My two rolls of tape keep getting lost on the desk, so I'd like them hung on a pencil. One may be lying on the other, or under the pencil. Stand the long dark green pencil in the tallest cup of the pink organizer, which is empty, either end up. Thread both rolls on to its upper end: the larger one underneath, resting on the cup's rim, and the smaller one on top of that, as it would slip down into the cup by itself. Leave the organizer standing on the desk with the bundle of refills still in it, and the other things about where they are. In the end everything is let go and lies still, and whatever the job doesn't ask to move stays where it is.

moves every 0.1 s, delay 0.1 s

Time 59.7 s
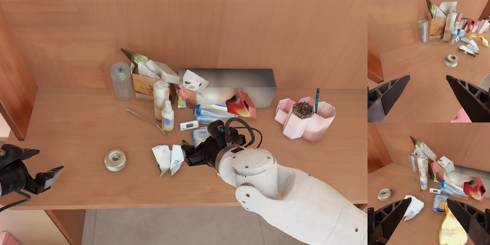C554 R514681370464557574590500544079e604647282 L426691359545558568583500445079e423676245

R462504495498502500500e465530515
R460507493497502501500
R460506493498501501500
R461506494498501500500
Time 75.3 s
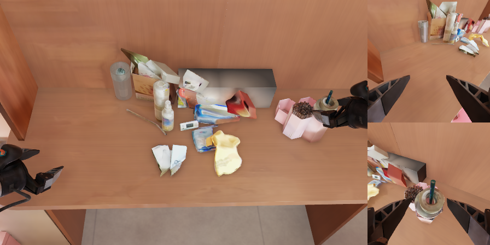C554 R605679396461563567587500550079e615630275 L426691359545558568583500445079e423676245

R514471480
R516466475
R519463473
R519464473
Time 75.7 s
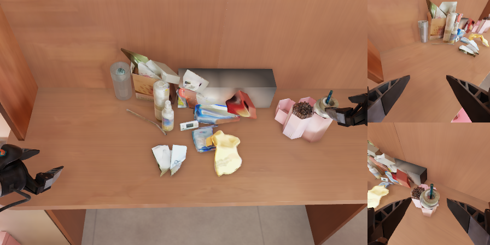C554 R610665387461563567587501550079e619624268 L426691359545558568583500445079e423676245

R513479484
R506495494
R499502498
R499502499
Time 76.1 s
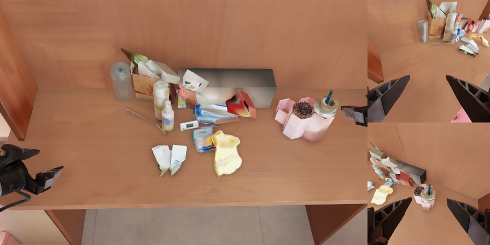C554 R613660384462563567587500549079e620619264 L426691359545558568583500445079e423676245

hold
hold
hold
hold
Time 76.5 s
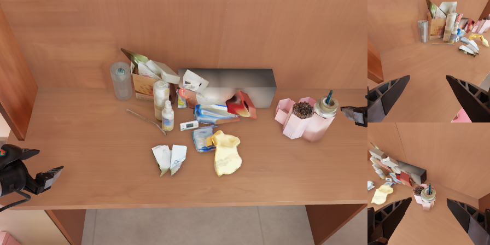C554 R613660383462563567587500549079e620619264 L426691359545558568583500445079e423676245

hold
hold
hold
hold
